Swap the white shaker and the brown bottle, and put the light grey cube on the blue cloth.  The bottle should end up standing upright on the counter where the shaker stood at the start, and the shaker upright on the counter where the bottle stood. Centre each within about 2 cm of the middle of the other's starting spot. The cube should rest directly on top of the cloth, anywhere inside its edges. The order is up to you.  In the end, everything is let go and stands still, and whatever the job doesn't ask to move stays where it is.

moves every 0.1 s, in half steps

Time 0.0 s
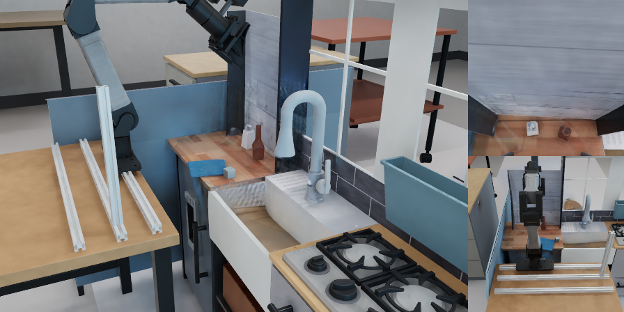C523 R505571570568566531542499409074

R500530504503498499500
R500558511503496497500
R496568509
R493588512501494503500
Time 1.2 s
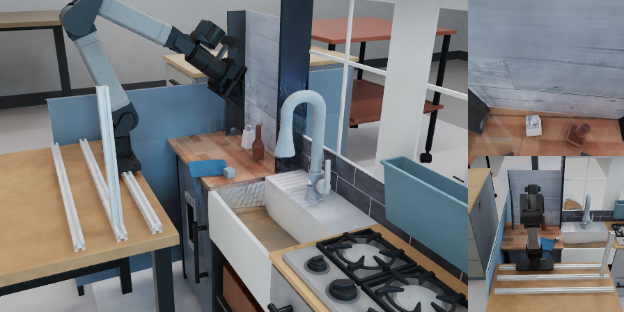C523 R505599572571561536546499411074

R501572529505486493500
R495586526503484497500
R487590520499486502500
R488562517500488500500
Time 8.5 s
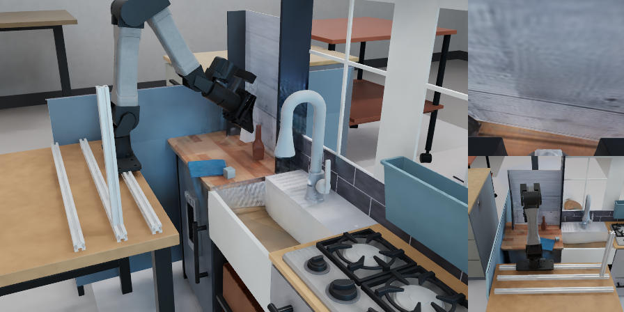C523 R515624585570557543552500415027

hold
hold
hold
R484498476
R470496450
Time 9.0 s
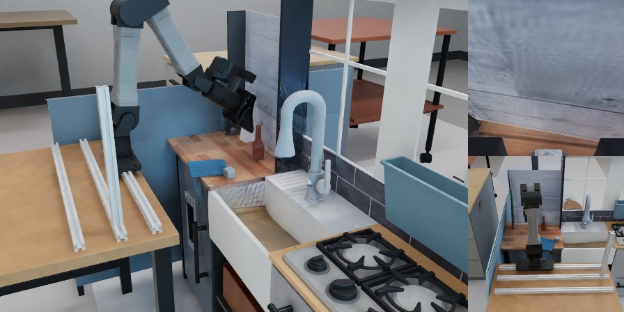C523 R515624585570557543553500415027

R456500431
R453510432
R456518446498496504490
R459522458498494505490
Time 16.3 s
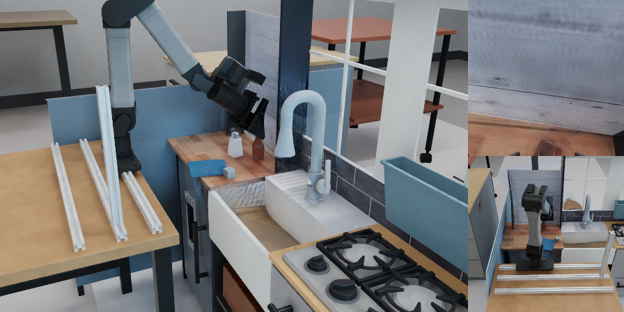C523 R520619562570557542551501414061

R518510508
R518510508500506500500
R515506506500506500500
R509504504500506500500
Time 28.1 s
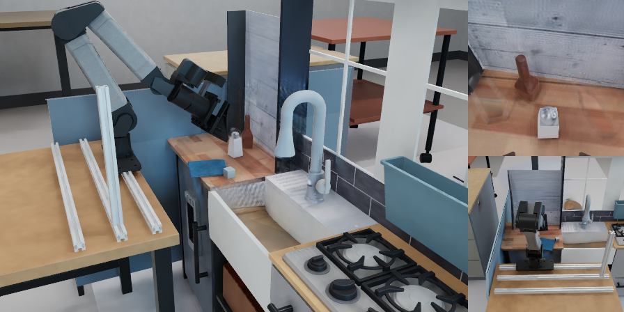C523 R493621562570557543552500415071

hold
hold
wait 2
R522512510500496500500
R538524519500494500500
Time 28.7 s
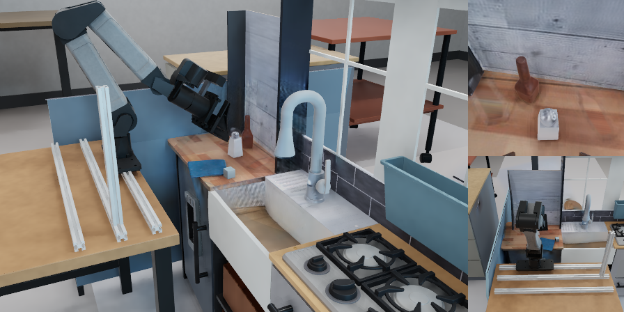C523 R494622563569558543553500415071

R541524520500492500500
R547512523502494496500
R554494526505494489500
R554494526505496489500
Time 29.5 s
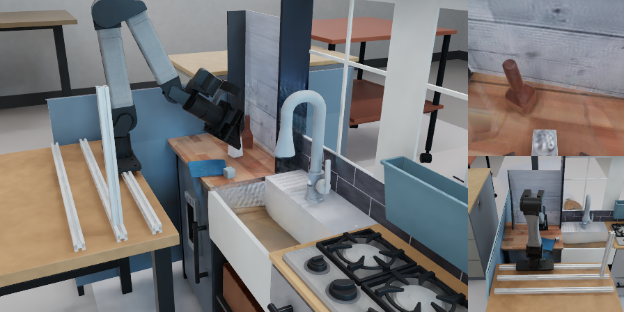C523 R502628566568558545555501417071

R523502517
R522506519
R522506520
R521502518
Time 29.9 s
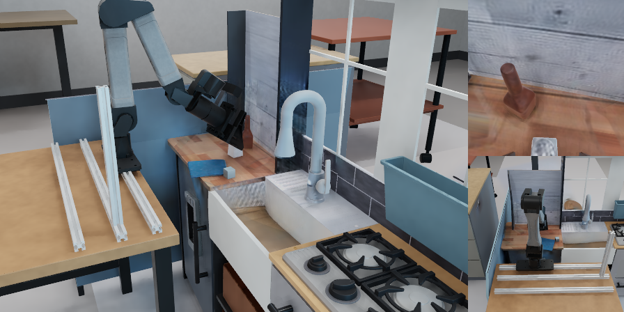C523 R504629567568558546556501417071

R518500514
R515500511
R511500509
R509502508
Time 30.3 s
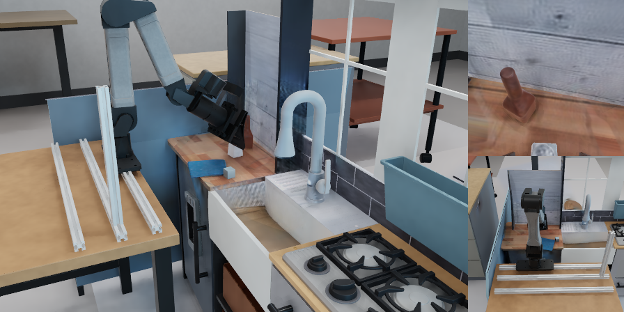C523 R505629568568557546556500417071

R509502508
R509502508
R508502508
R505500502
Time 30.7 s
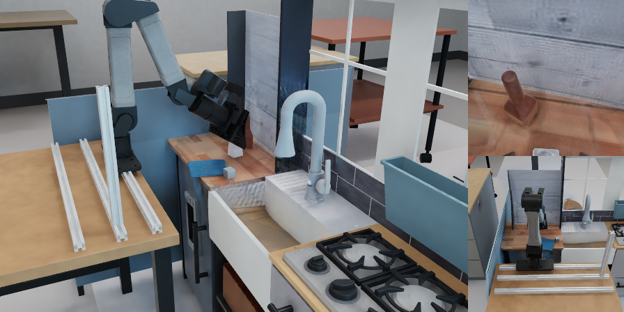C523 R505629569568557547557500418071

hold
hold
hold
R501502498499502502460
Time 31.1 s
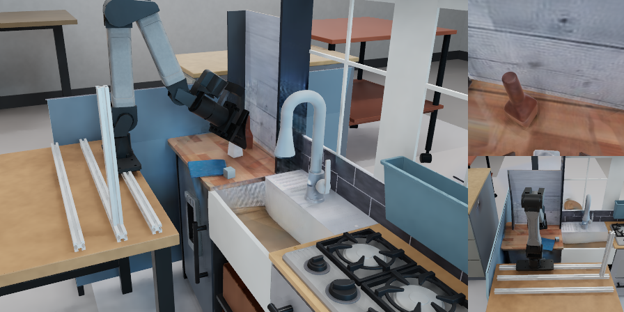C523 R506629569568557547557500418064

R501500498499502502460
R499500497499502502460
R496502498499500502465
R495504498499500502473
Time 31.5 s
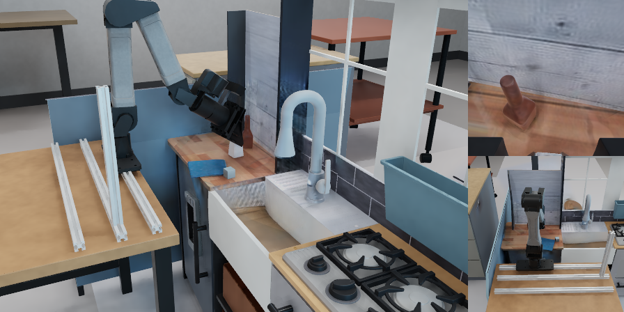C523 R506629569568556547556500417026

R495504498499500502475
R495504498499500502475
R495504498499500502475
R495496498
R495486498
R502472496
R509456493
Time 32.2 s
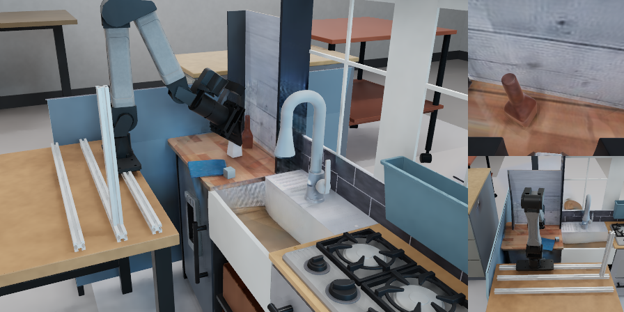C523 R506628569568557546556501417026

R515460496
R511474496
R498492495
R492500492
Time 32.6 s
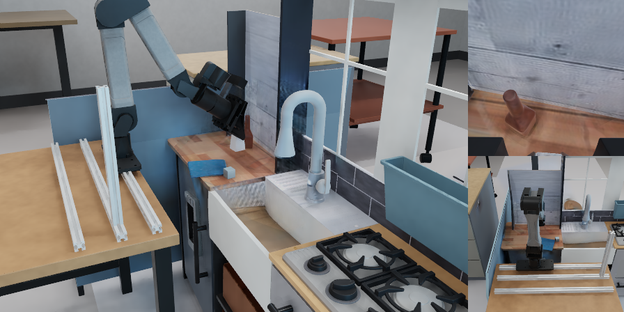C523 R507624570568557547556500417026

R497496492
R501494494
R502492495
R503492497
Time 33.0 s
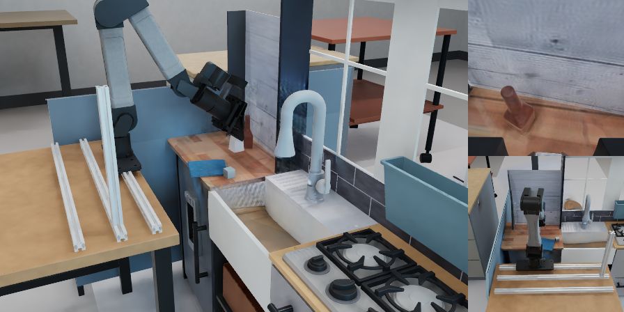C523 R507624569568558546556501417026

R502492501
R501496503
R501498503
hold
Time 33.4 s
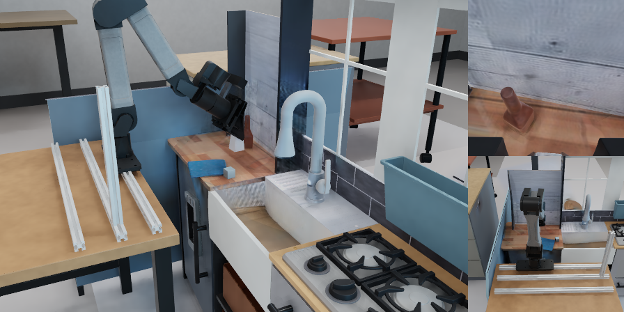C523 R507624568568557546555500417026

hold
hold
R527496494
R553494484
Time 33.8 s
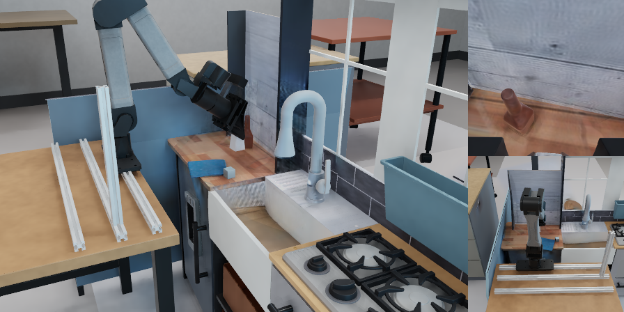C523 R509622568568556546556500417026

R569498478
R562514479
R539526485499496508490
R524530489498494510490
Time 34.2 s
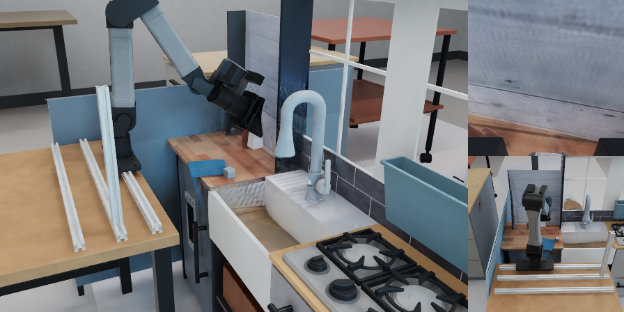C523 R521620564570554546555499416026

R511536494499496508490
R503542499499496508490
R495546502499496508490
R499540502
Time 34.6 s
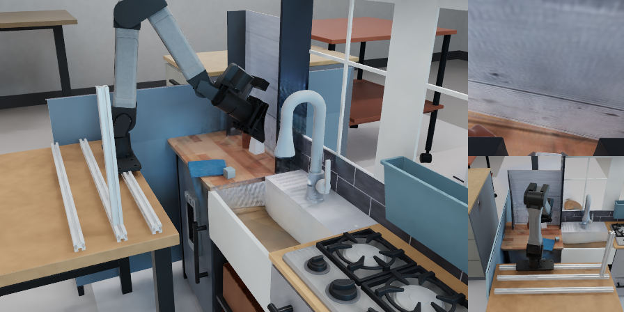C523 R522624564567557547556501417026

R502528501
R506524501
R508524501
R506526501
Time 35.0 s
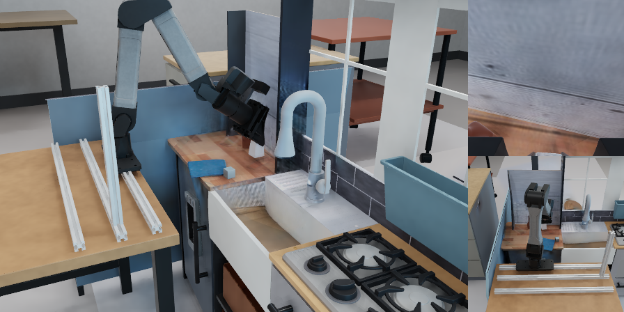C523 R522627564567558547557501418026

R504524502
R502518501
R500516500
R500516500
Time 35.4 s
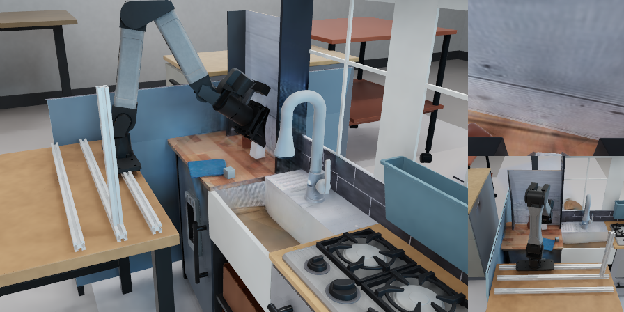C523 R522627564567557547557501418026

R498518499
R496518498
R496516500
R494512499
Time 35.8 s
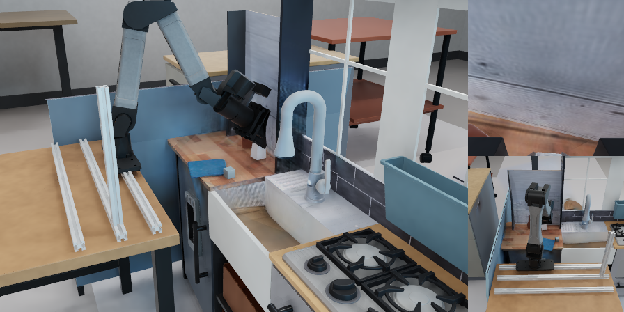C523 R523628564568557547557501418026

R494510499
R494508499
R496504500
R496504500
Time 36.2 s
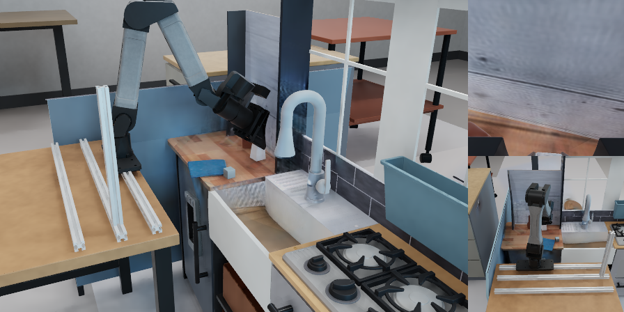C523 R523629564568557547557500418026

R496502498
R496502498
R496502500
R498502499
R497502501
R497502501
hold
R498502499
hold
R498502499
R498502499
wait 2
R498502499500502500540
R498502499500502500540
R486494492500502500538
R476484485500500500516
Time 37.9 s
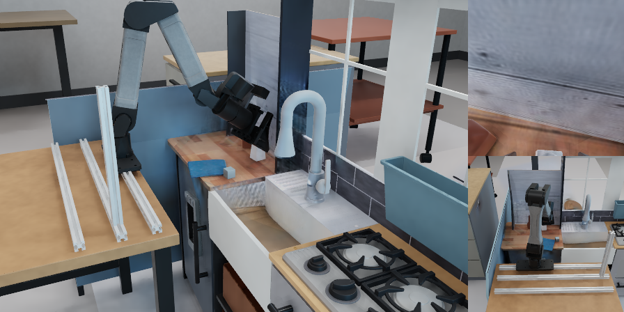C523 R522630564567557547557501418068

R458464471499504502500
R452438459499506497500
R452438446496512498500
R448460438494516504500
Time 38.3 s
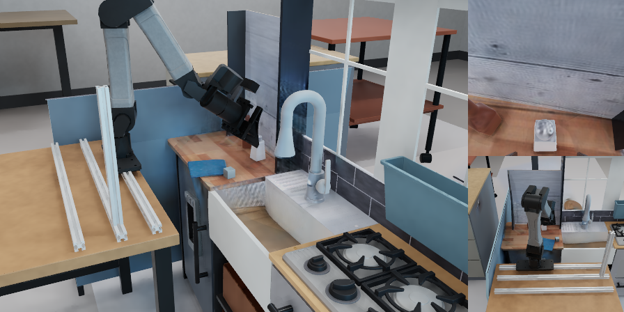C523 R515624558569558544553501415066

R446488439493516510500
R440508432491518516500
R438510427490522518500
R446504428489522515500
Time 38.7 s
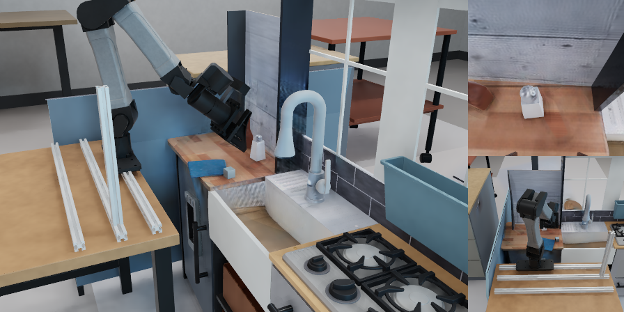C523 R505623547569564535543503410066

R451502428488522512500
R453502432489520510500
R456506437489518510500
R460506446492516509500
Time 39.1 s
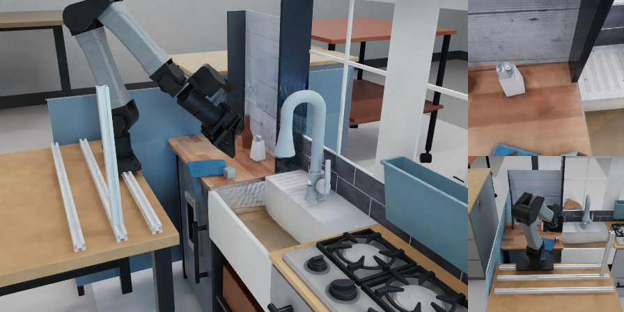C523 R499623537568569526533503406066

R475502463491510507500
R479500469492508503500
R484498471493506501500
R485496469493506501500
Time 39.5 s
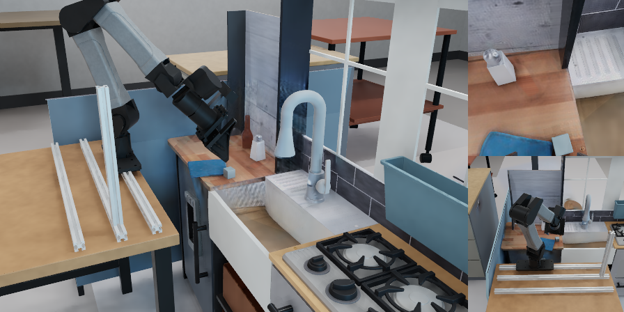C523 R496624533566572522528504404066

R488496473494504499500
R488496477494502499500
R489494480495502498500
R489494480
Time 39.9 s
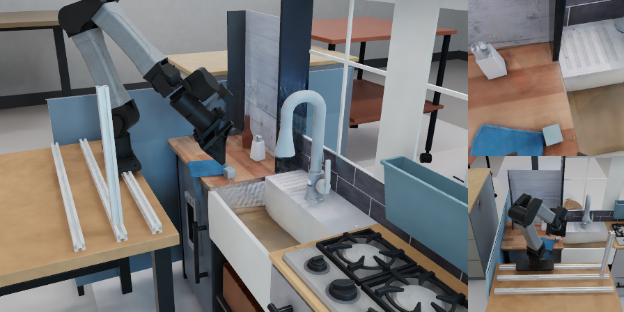C523 R494624530566573520526503403066

R491494485495502498500
R495492491
R499492497
R501492498
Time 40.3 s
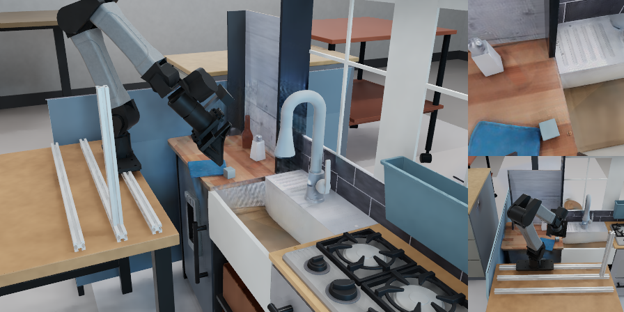C523 R493625529565574518524502403066

R502492496
R502492496
R502494496
R501496498
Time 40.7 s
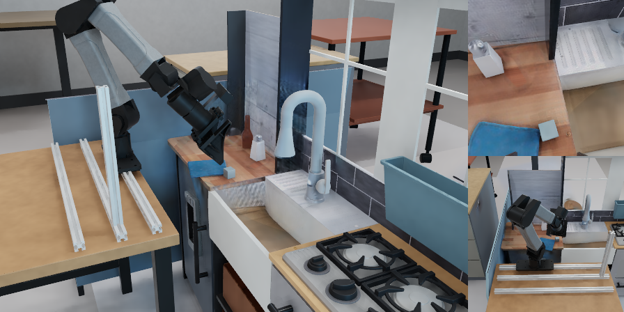C523 R493624528566573518525501403066

hold
hold
hold
R516514498497492507500
R529526499495486515500
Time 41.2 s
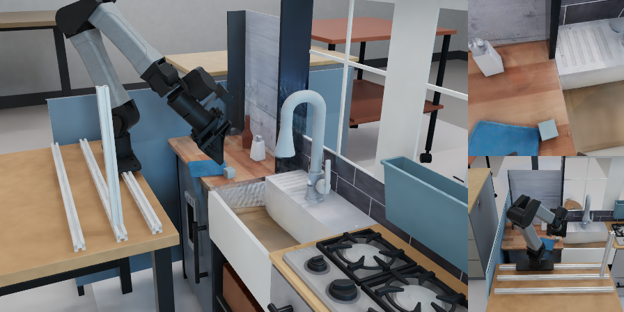C523 R493624528566573518526501403066

R533524499495486515500
R543514501493484510500
R544506504491482505500
R540512504492482508500
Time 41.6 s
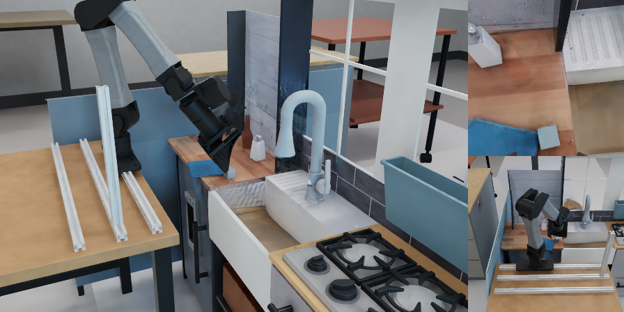C523 R495629529557580521532502405066

R531514505494484508500
R525508502495488507500
R525506502496490505500
R527506503497492503500
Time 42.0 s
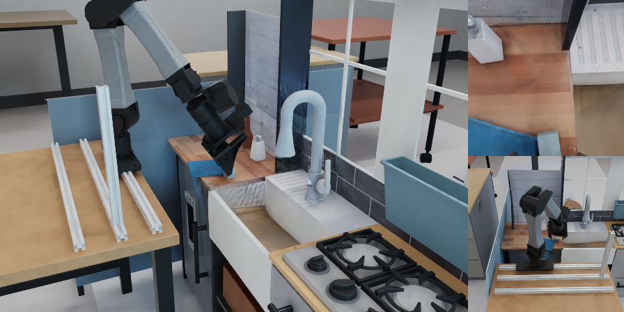C523 R497632529551583523538502408066

R529510504497492503500
R528510506497492503500
R527504503496494500500
R526498500
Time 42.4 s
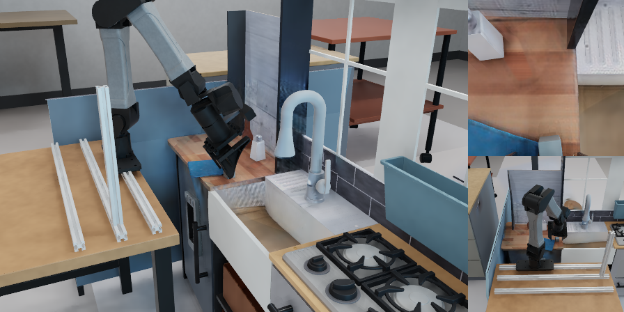C523 R498635530547585524541502409066

R524496500
R524494500
R524494500
R522494501
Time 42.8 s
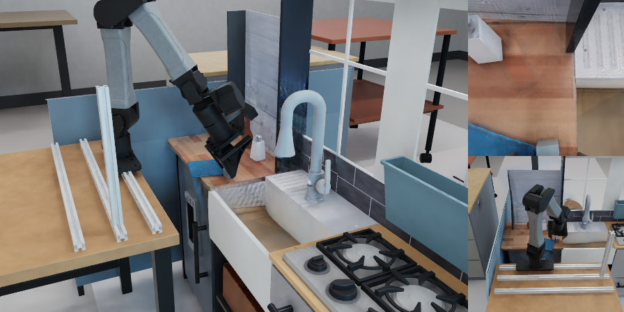C523 R499634530548585523542501409066

R513498499
R506500501
hold
hold
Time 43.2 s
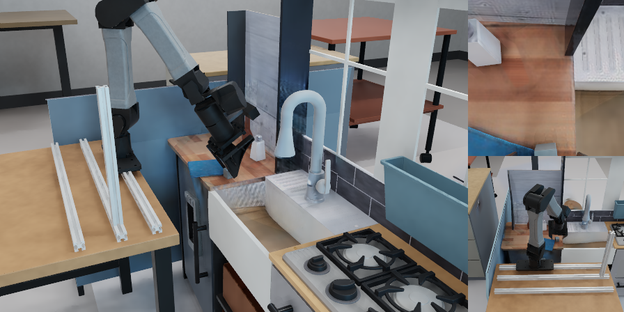C523 R500634530548585523542501409066

hold
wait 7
R503498499501500498460
R502500501500500500460
R500500500500500500460
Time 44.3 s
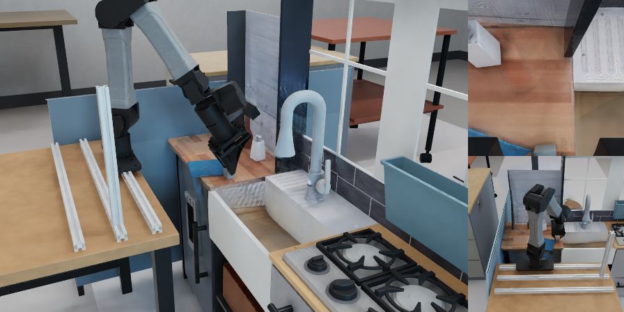C523 R501634530548584523542501409026

R500500500500500500470
R498500499502500501478
R497502501502500501480
R497500501500500500480
R498500499500500500480
R498492499
R497482501
R493470506
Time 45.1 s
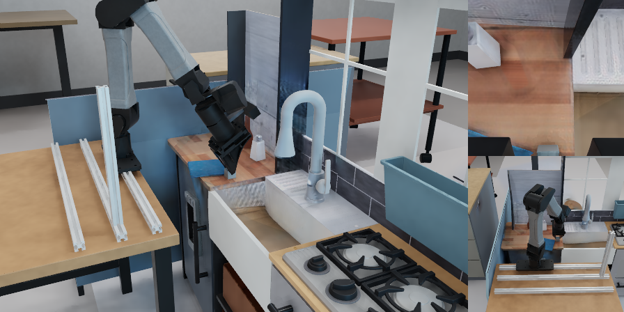C523 R501634530549584523542500409021

R487458510
R484462511
R483474508
R482490505501502507490
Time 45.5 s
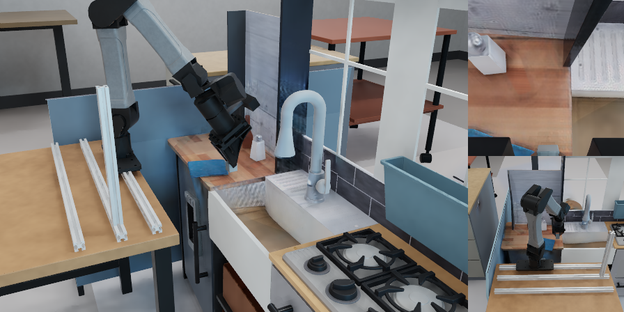C523 R502629531551583523544499410021

R481496503501502507490
R483494504501502507490
R486494503502502505490
R488492501
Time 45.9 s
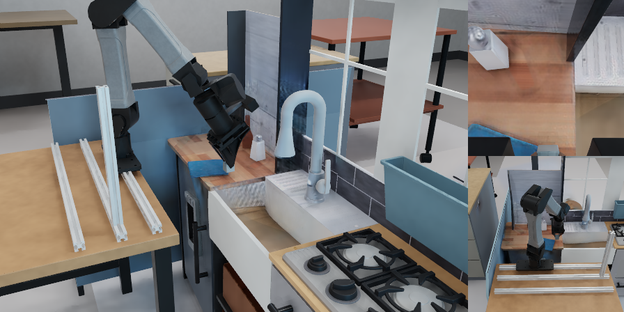C523 R500629531548584524544500410021

R495492502
R497494501
hold
hold
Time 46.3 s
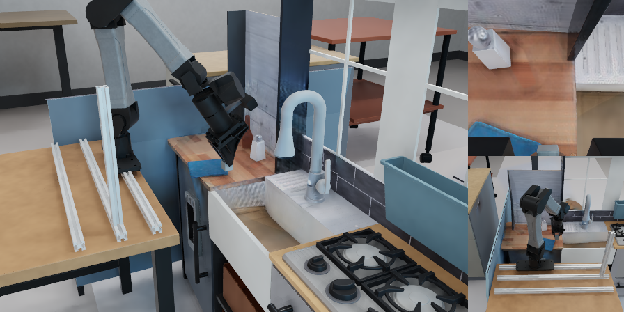C523 R499629531548585524543501410021

hold
hold
R487498514
R473494527
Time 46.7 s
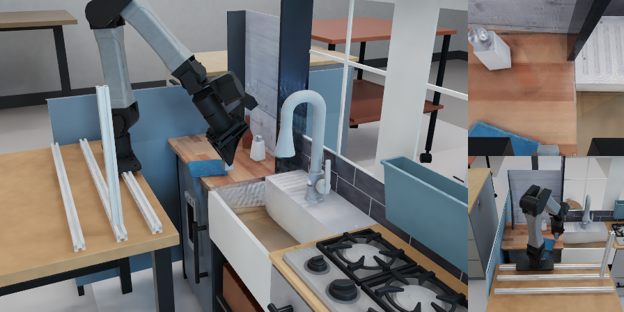C523 R499627532549584524543500410021

R450494546
R428506554
R423518547500504511490
R430526535499506513490
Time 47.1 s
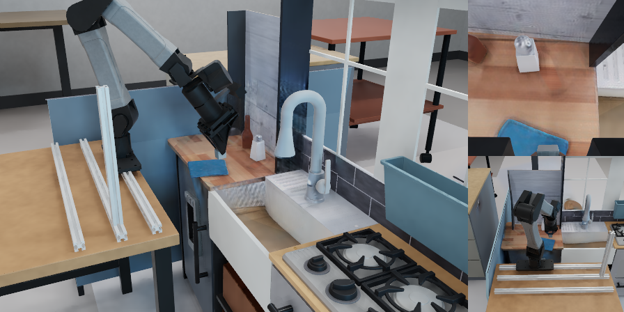C523 R493624541552582525545499411021

R439530524499508513490
R444534517500506511490
R455532509500506511490
R467536501498504510490
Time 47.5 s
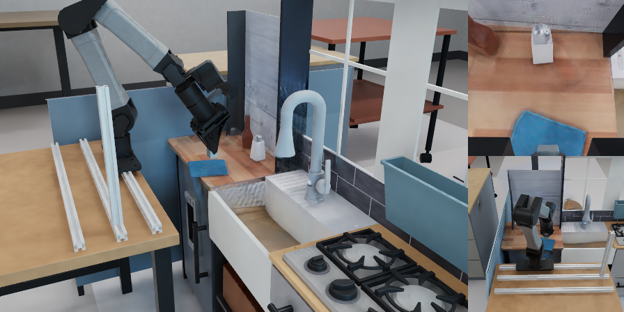C523 R488625544551583525544500410021

R477538497499504508490
R479542497499502506490
R484544497
R490542498
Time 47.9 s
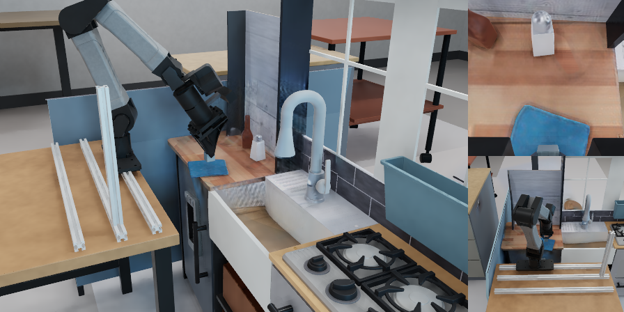C523 R486628544549584524543501410021

R494540499
R495536498
R494530499
R494524499
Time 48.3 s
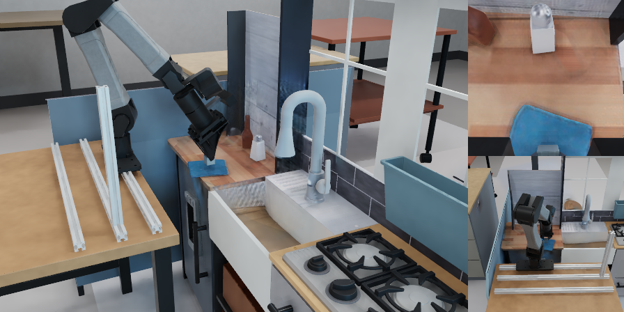C523 R486630544549584524543501410021

R495522498
R492522499
R492524499
R490520498
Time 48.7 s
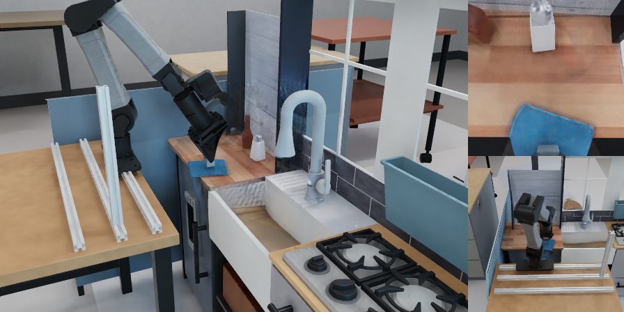C523 R486632544548584524543501410021

R496512498
hold
R504498500
hold
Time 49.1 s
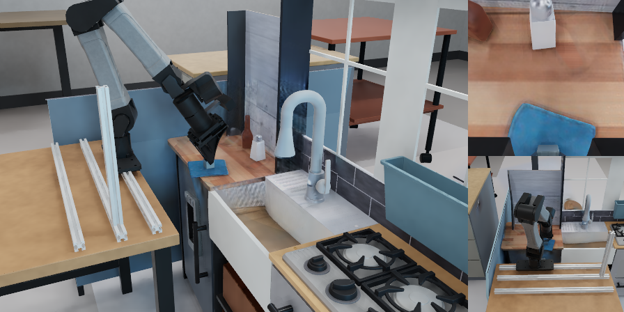C523 R486633544549584524543501410021

hold
hold
R498500499499500502540
R498500499499500502540
R495486498499500502540
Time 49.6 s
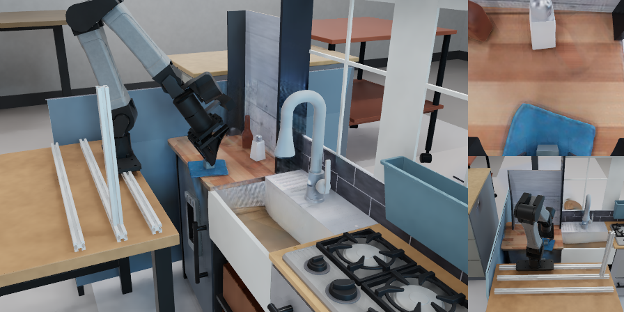C523 R486633544549584524543501410045

R491474496499500502529
R484446493499500502509
R479418489500500500506
R477400488
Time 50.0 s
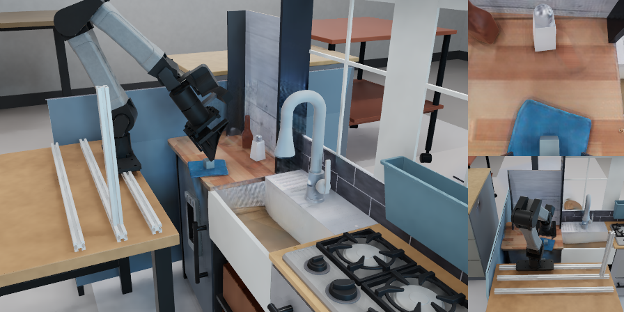C523 R484625543551583524542500409075

R471398485
R467436490498496510500
R465472496498496514500
R466496498498496514500
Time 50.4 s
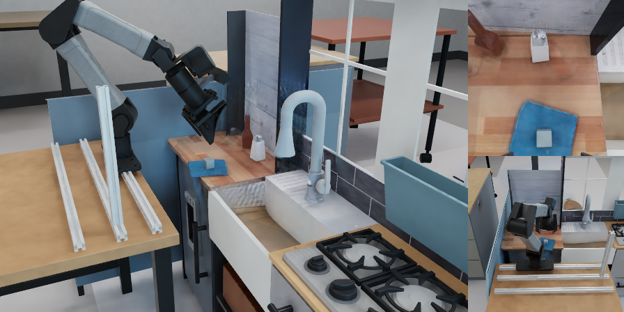C523 R483615542552582523541499409074

R475498498500496511500
R486494498499496506500
R492492499
R496488500
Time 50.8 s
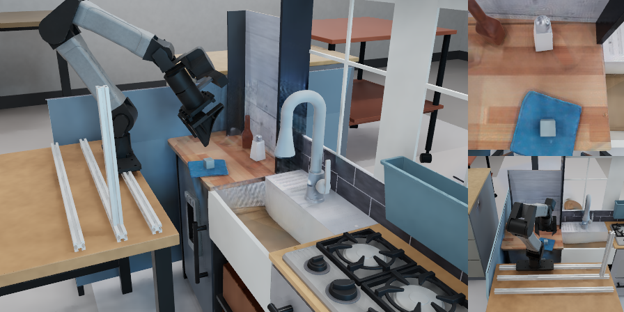C523 R480616542548585522542500409074

R502488501
R504490502
R504494502
R503496503
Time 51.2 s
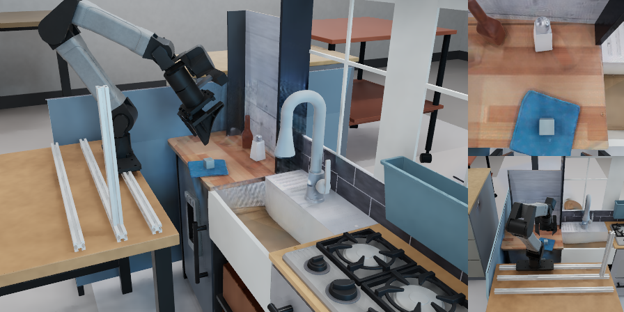C523 R481615541548585522542500409074

R503498503
R503498503
hold
hold
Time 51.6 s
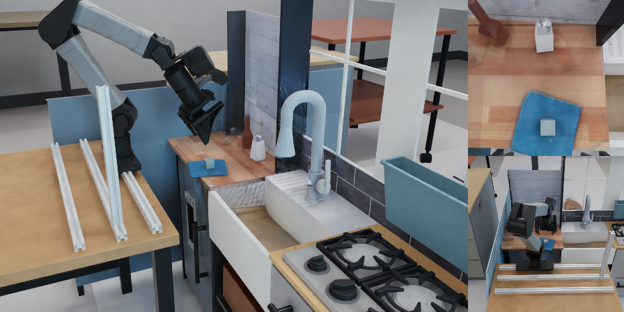C523 R481615542548585523543501410074

hold
hold
hold
hold
